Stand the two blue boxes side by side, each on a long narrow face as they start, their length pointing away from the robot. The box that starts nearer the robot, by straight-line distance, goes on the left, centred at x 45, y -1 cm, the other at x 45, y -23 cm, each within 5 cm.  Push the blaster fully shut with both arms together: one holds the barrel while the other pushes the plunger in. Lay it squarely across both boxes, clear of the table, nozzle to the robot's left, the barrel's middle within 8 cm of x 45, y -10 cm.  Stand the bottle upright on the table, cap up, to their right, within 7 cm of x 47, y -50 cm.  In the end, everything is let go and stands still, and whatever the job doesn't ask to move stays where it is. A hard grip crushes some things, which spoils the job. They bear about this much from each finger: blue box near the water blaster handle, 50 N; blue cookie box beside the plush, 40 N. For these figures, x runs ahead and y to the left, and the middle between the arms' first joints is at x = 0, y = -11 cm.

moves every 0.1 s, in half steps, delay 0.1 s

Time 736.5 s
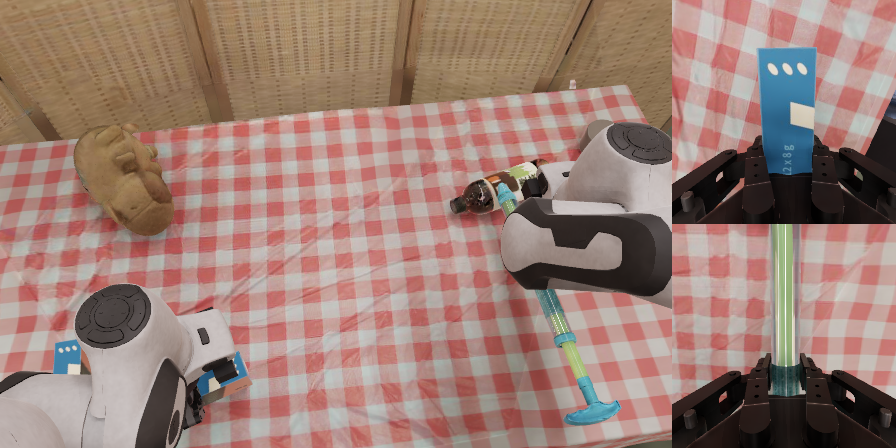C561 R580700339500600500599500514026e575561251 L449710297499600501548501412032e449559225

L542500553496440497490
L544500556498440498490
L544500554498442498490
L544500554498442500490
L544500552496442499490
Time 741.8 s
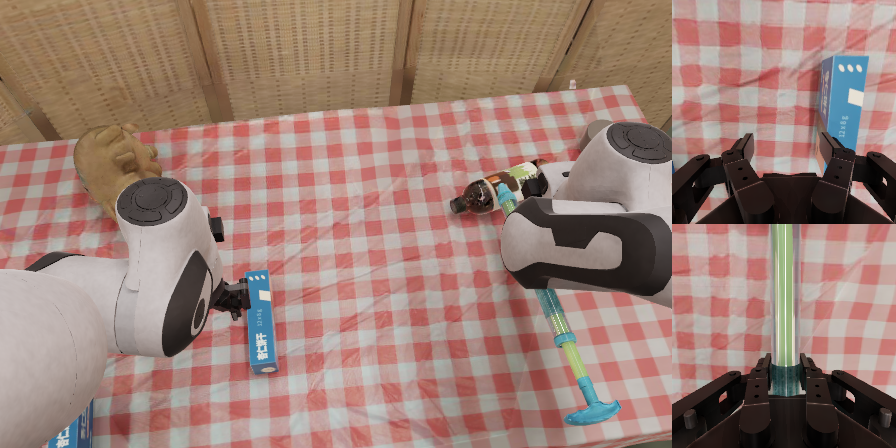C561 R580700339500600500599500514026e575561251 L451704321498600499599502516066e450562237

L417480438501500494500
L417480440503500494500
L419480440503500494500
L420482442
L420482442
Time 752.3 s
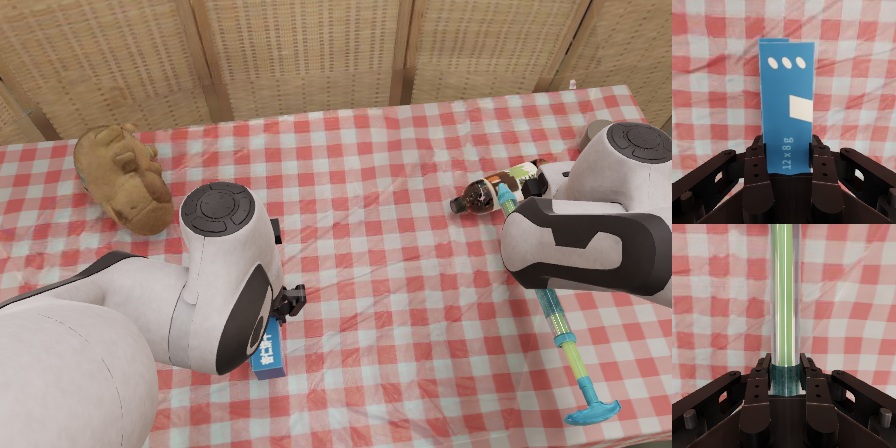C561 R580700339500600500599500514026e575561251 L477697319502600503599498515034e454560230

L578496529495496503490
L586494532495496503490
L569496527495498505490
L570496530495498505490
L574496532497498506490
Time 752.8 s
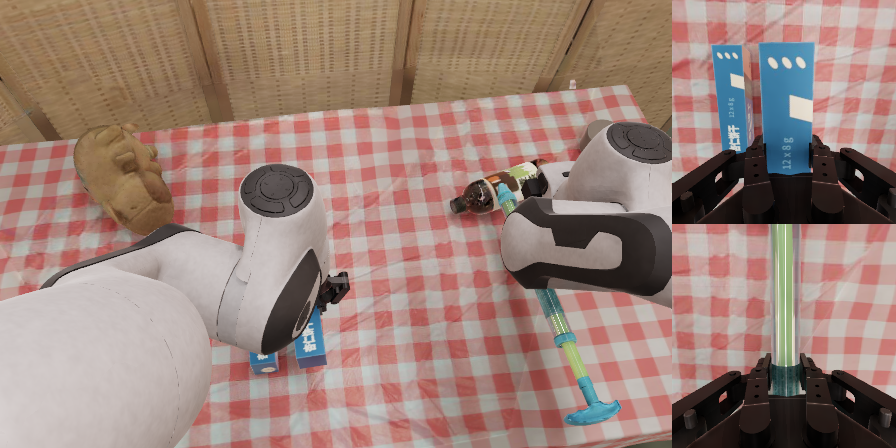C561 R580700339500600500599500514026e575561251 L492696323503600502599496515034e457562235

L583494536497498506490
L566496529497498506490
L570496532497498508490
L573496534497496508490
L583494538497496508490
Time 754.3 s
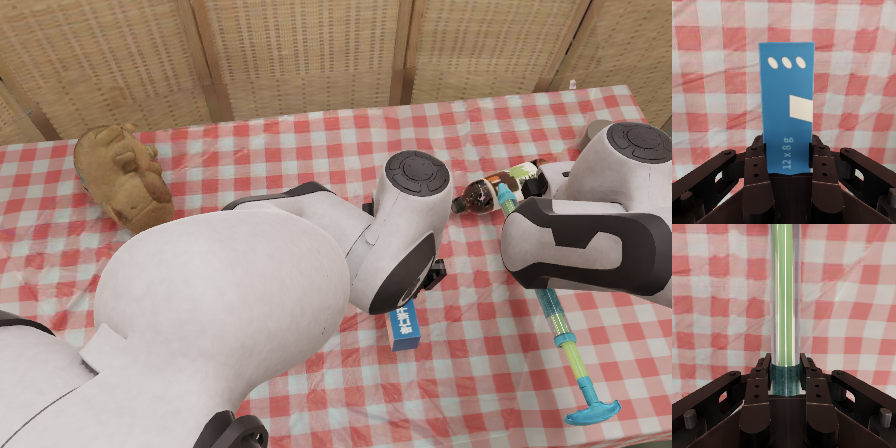C561 R580700339500600500599500514026e575561251 L526709333503600498599497514034e469575256

L503546521505496507490
L503540519505498507490
L503536519505498505490
L503530517505498505490
L501520516505498505490
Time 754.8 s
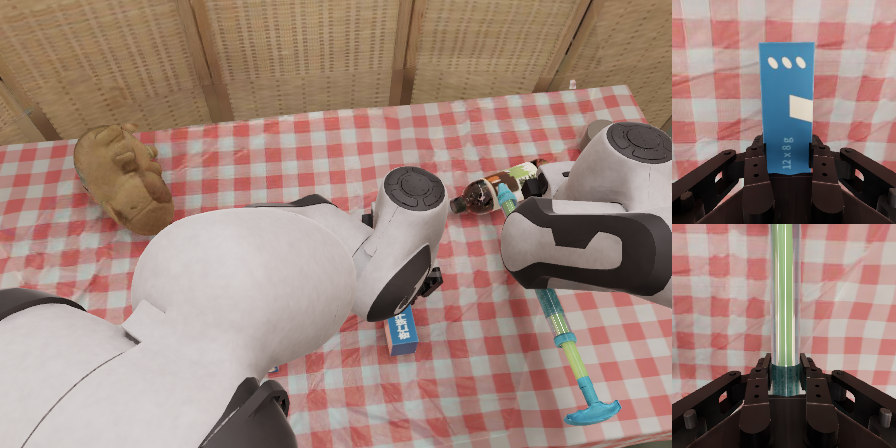C561 R580700339500600500599500514026e575561251 L526716333503600499599497514034e471579260

L501518516505498507490
L501518516505498507490
L501520516505498507490
L502520514505496507490
L502516514503496507490
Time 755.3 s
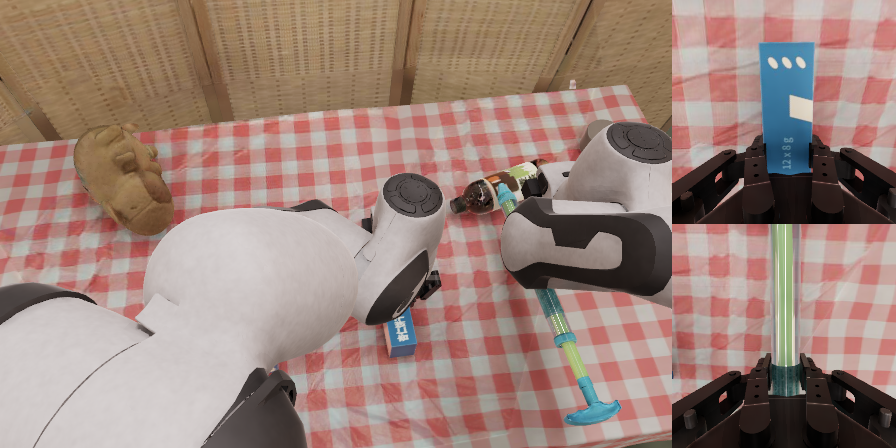C561 R580700339500600500599500514026e575561251 L526719333503600499599497514034e472581262

L502512514503498505490
L502510514503498505490
L502508514503498505490
L502508514503498505490
L502508514503498505490
L500508514503498507490
L500508514503498507490
L500508512503498505490
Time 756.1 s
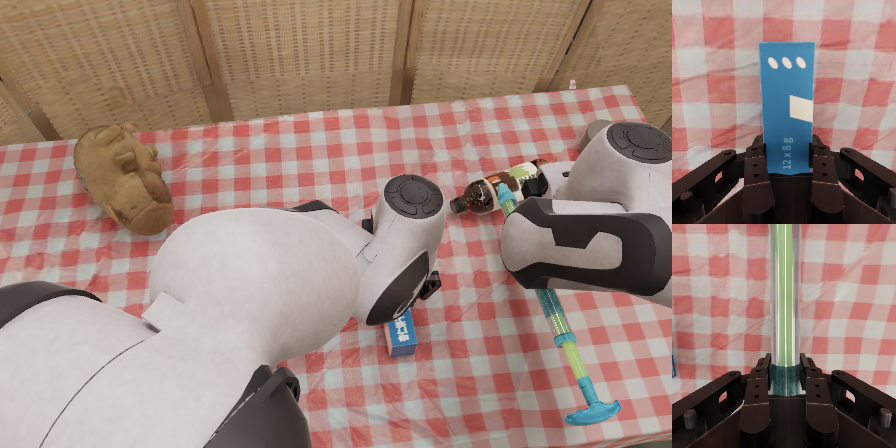C561 R580700339500600500599500514026e575561251 L526719334503600499599497514033e472581262

L500508510
L499506508
L499506508
L499506508
L499506508
L499506508
L499506508
L499506506
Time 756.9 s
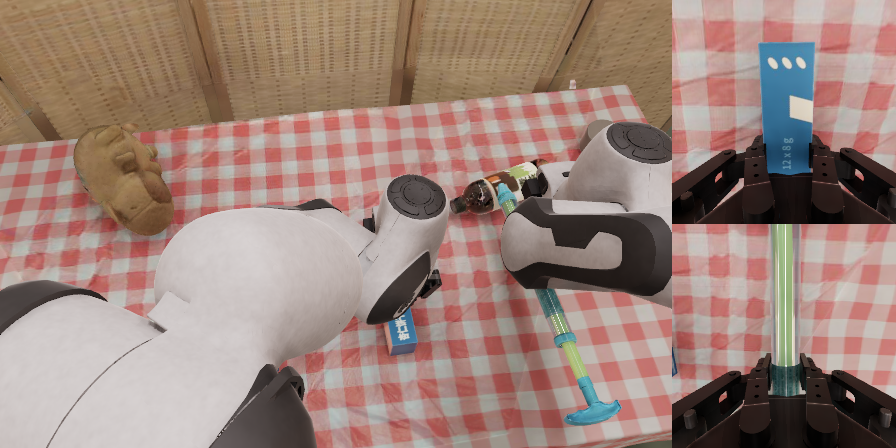C561 R580700339500600500599500514026e575561251 L526720335502600500599498515033e473582263

L499504504
L500504502
L500504502
L500504502500500502526
L500502502500500502526
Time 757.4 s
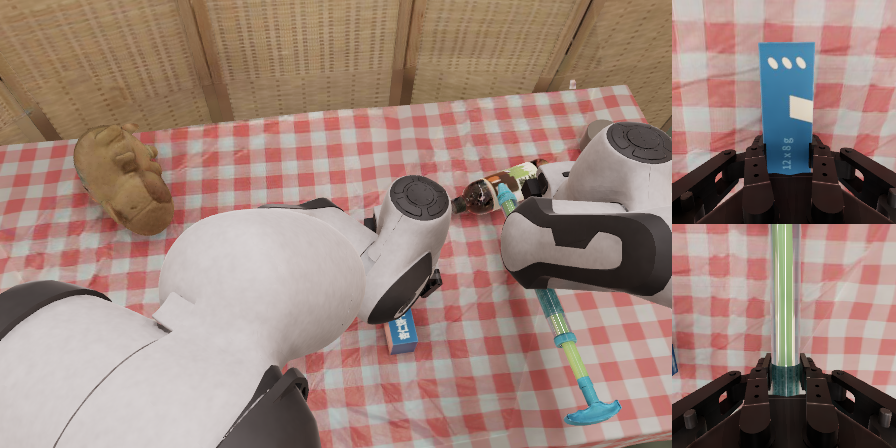C561 R580700339500600500599500514026e575561251 L526720335501600501599499515034e473582263

L500502502500500502526
L500498500500500500520
L500472498500500500511
L501446496
R492500499500494500490 L493418493
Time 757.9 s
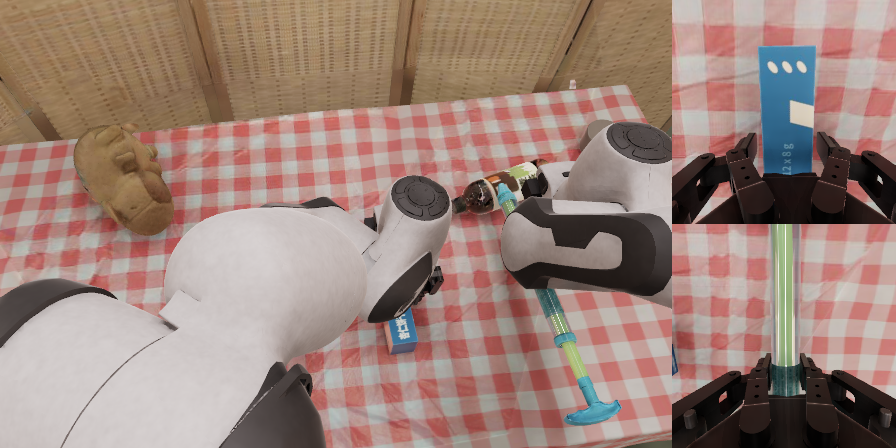C561 R580700339500600500599500514026e575561251 L526721336501600501599499515060e474582263

R482500497500488500490 L482394485
R474498498500486500490 L475382478
R458498495500478500490 L451390468
R446498493500472500490 L428406458494502499500
R441498490500468500490 L411424449492502497500
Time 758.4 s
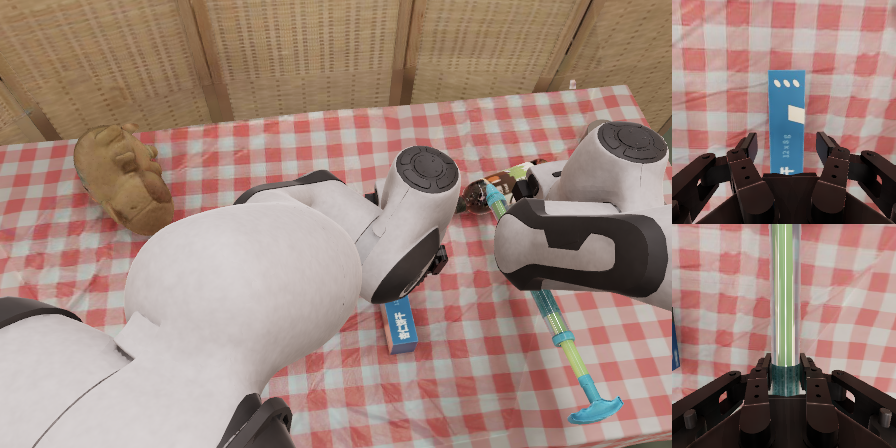C561 R577700339500600500598500522026e574561252 L524706339499600504599500516059e471576257

R437498488500466500490 L398444443492504497500
R439498486500466500490 L392456440492504497500
R440496484500466500490 L393464438494504497500
R442496484500466500490 L393468438494504497500
R442496482500466500490 L392470440496504497500
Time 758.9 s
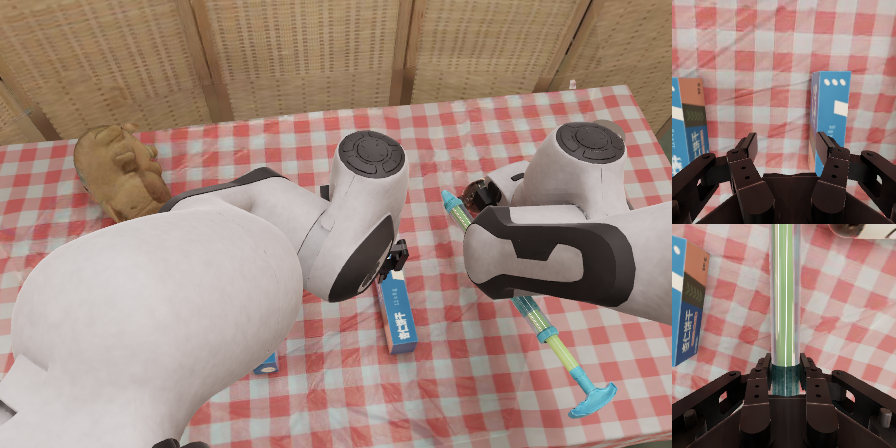C561 R566701339500600500591501542026e572561252 L508699336499600502599501516059e464569249

R442494482500466500490 L396470443
R442494482500466500490 L396470445
R440494482500466500490 L398470445499504496500
R442494482500466500490 L399472445499504494500
R442494482500466500490 L399472445501504494500
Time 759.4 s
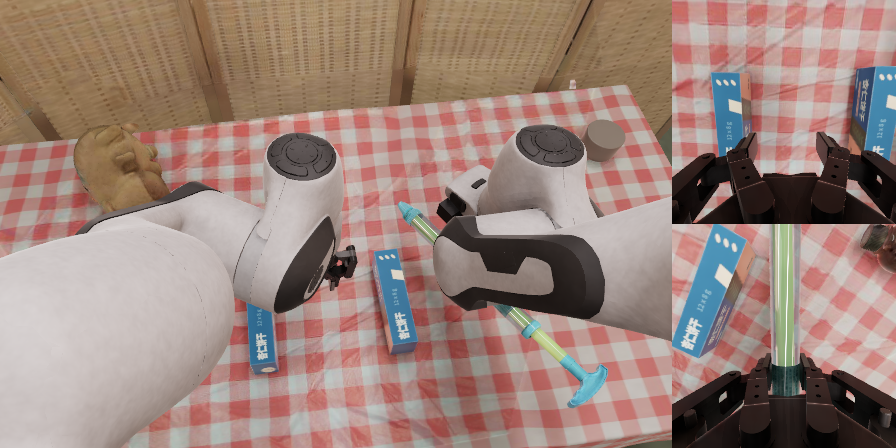C561 R555701338499600500579501561026e570561251 L489697332498600500599502516059e458565242

R442494484500466500490 L399474445501504494500
R442494484500466500490 L401474446501504494500
R441492486500466500490 L403474446501504494500
R441492488500466500490 L403474446501504494500
R441492490500466500490 L405476446501504494500
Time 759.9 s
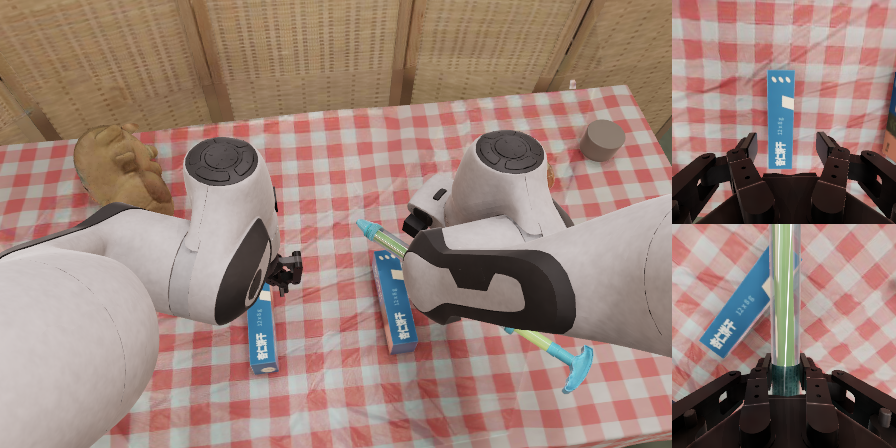C561 R543700335499600500562501578026e568561251 L469693328499600500599501516059e453561234

R440492492500466500490 L405476446501504496500
R440492494500464498490 L407476446
R440494494500464498490 L409478447501504496500
R440496494500464498490 L410478445499504496500
R440498496498464498490 L410478445499504496500
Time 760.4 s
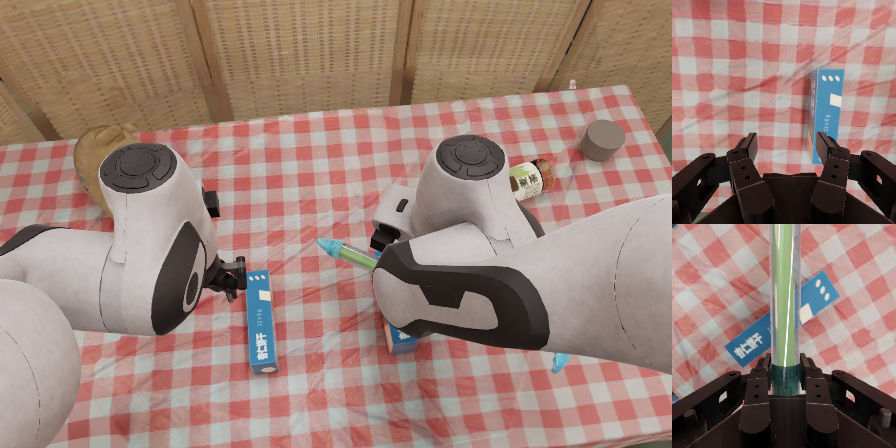C561 R533699334499600501545500589026e566561251 L452691325498600501599501517059e449560229

R442500497498466498490 L410478445499504496500
R434502497498462500490 L410478443499504496500
R427504498498458500490 L410478443499506496500
R439504498498466500490 L434482447499506496500
R433504499498462498490 L453484452497506495500
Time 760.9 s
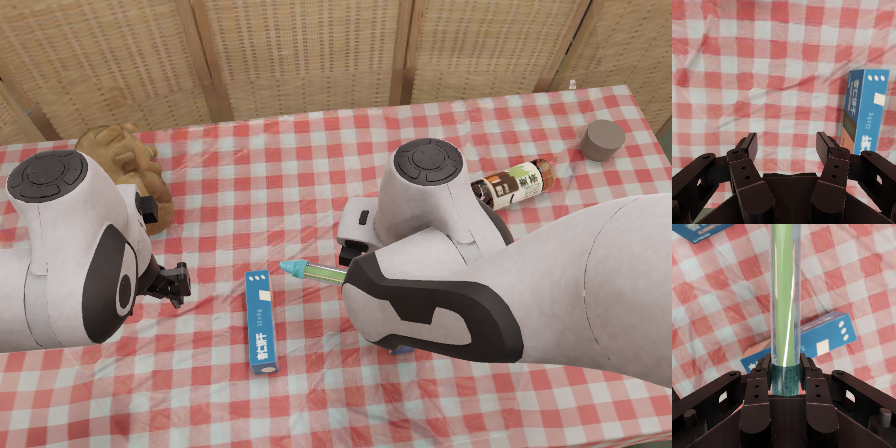C561 R521698332499600501521499598026e563562252 L432688321499600502598501517059e446559224

R427504498498458498490 L471486455497506495500
R417510497496452497490 L488490460496506497500
R414516496496452499490 L498492463498506498500
R431518499496464499490 L503492466498506498500
R453534503498476500490 L505494466498506498500
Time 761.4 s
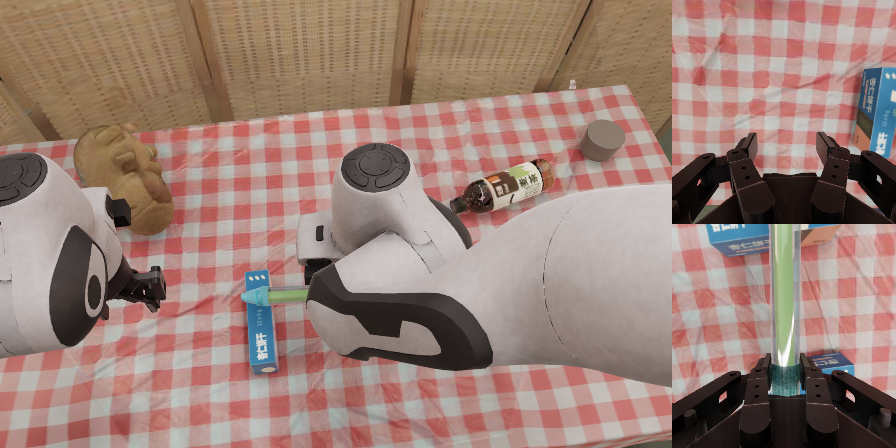C561 R508699330499600501495499600026e561563255 L428687320499600502598500517059e445559222

R473542506498484500490 L505494466498506498500
R483548507498488500490 L505494466498506498500
R482546509500492502490 L505494466498506498500
R480540513500494502490 L505494466498506498500
R482534513 L505492468498504498500
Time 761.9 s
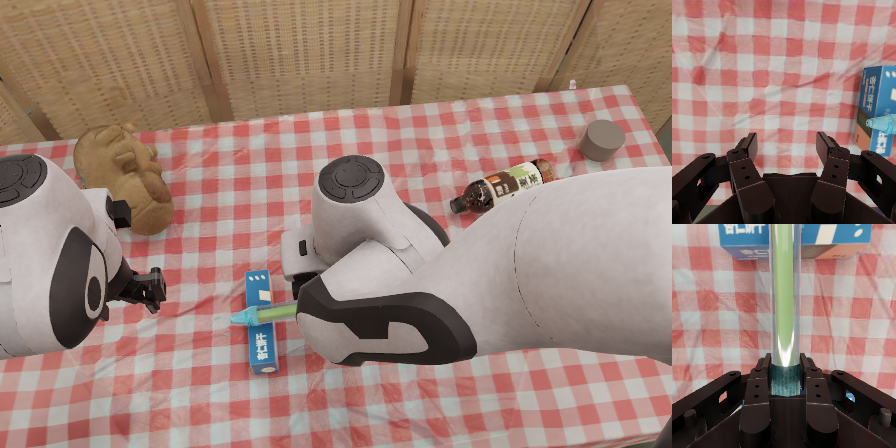C561 R505705329501600499487501599026e560566261 L428687318499600501599500516059e445559221

R484524514 L504492476
R486522514 L502494488
R486524512 L503498494
R488528510
R489532508
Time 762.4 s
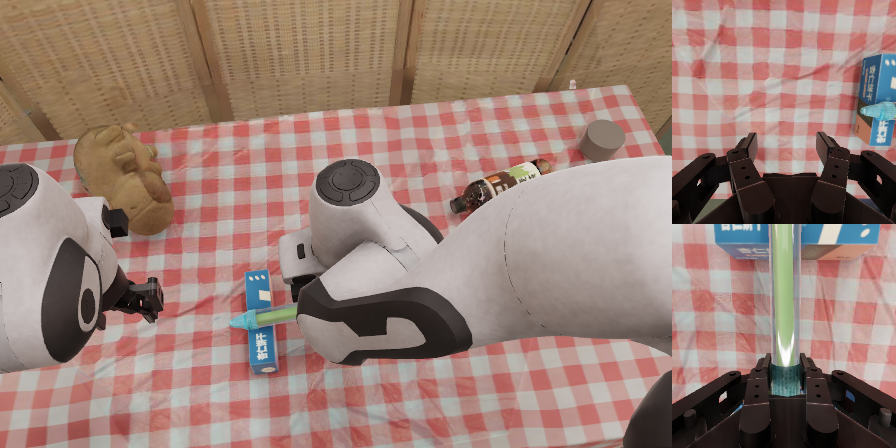C561 R505708330500600498485502599026e560567264 L428686315500600501599500515059e446558218

R489528506
R489524506
R489518506
R489516506
R487514506
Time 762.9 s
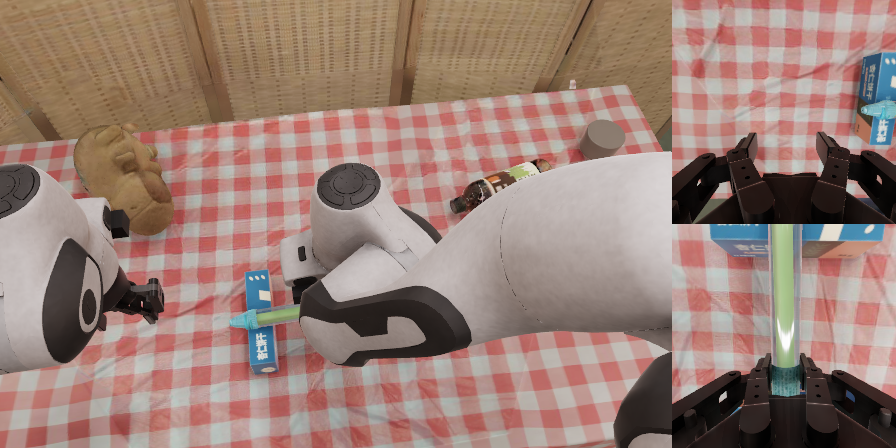C561 R505709330500600498485502599026e559568265 L428686315500600501599500515059e446558218

R487514506
R489514506
R489514506
R489514506
R489514506
R489514506
R491514507
R493512505
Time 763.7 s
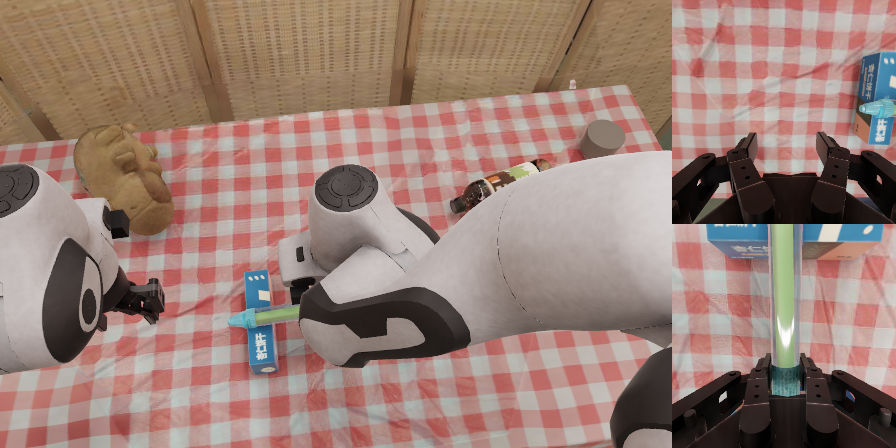C561 R504710331500600499485501599026e559569266 L428687315500600501599500515059e446558218

R497506504
R498502502
hold
hold
R500500502502500500531
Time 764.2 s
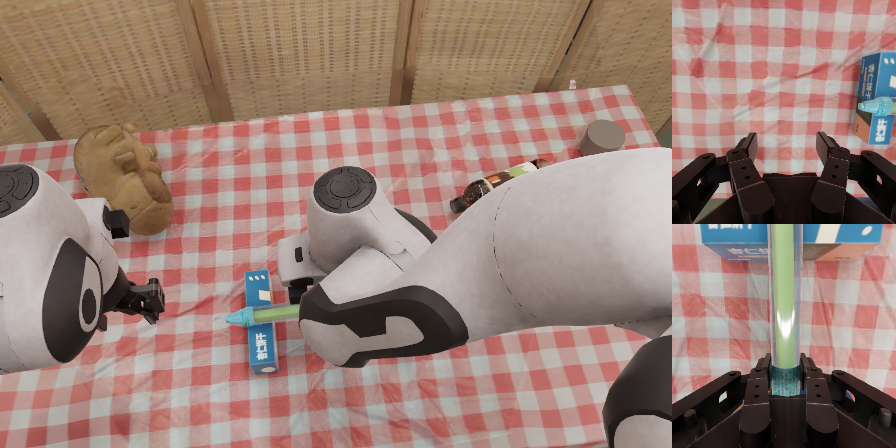C561 R503711331500600499486501599026e559569267 L428687315500600501599500515059e446558218

R500500502502500500531
R500498502502500500531
R500496500500500500523
R502458502502500500540
R503420505502502500535
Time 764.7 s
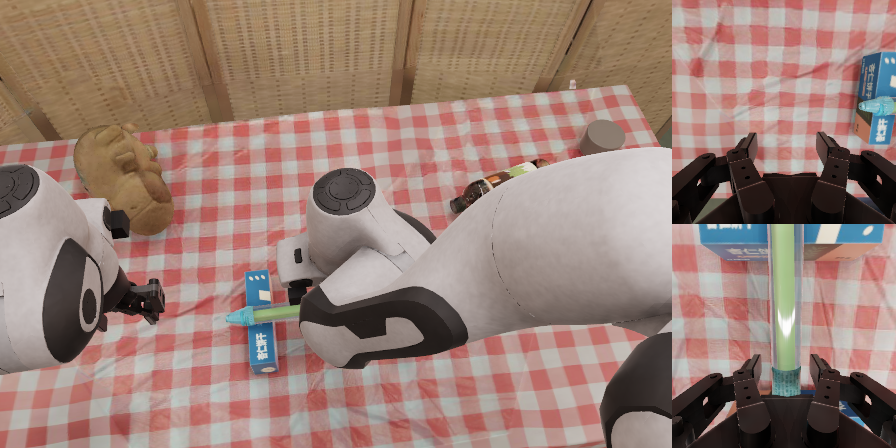C561 R503712331500600499486500599058e559569266 L428687315500600501599500515059e446558218

R516404513506518501527
R532398517506532501519
R547422520508544501511
R558450518508550501500
R563474514508554503500
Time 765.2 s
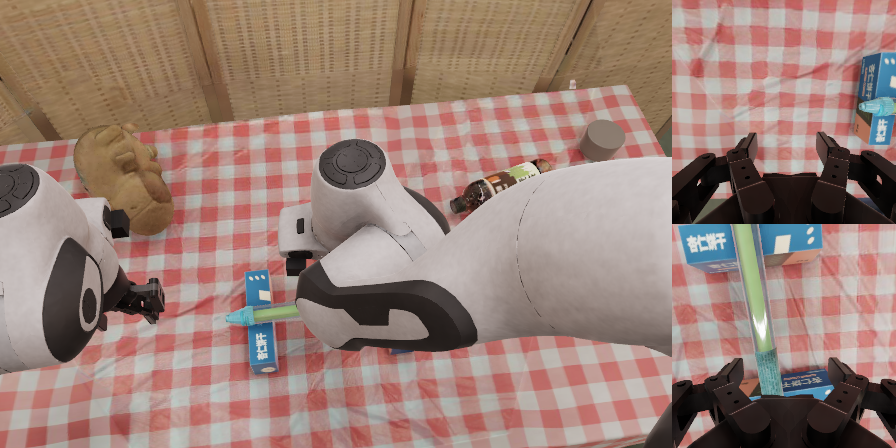C561 R504700337498600506501494600085e560566261 L428687315500600501599500515059e446558218

R563488514508556503500
R562490518512556504500
R559490522513554504500
R559488524516554503500
R557486523516554503500
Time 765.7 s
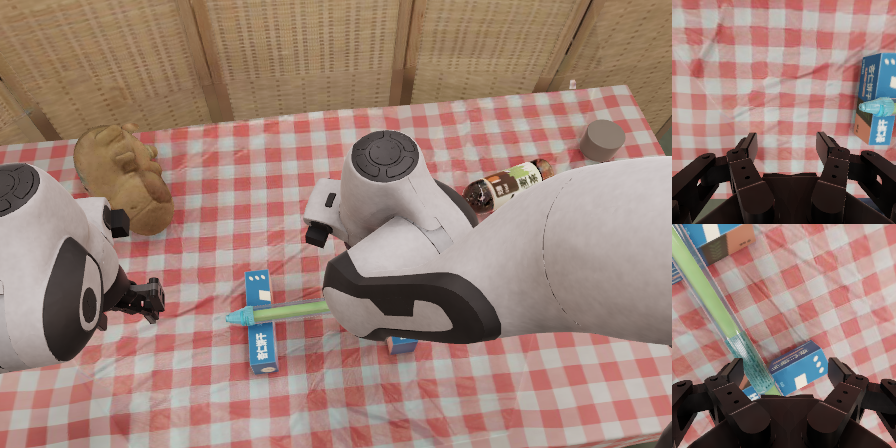C561 R513699344499599511536490593085e562565260 L428687315500600501599500515059e446558218

R555486523516554503500
R553486523516554503500
R551486520514554502500
R551486522513554504500
R549488522513554504500
